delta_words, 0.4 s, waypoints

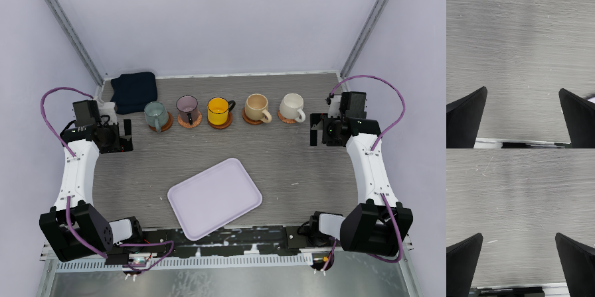R 326 777 463, 1 83 56, 100 0 -2, 90. L -375 785 450, -5 84 54, 100 0 8, 89. Camera 954, -2 87 49, 100 2 0

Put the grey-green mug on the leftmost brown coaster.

done
